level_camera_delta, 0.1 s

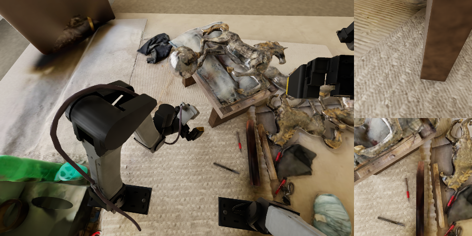R 284 259 181, 4 90 44, 99 1 -11, 94. L 48 580 261, 77 46 43, 51 -7 -85, 94. Camera 696, -4 90 42, 100 5 0

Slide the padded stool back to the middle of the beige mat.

R500500500 L528513498506511496500
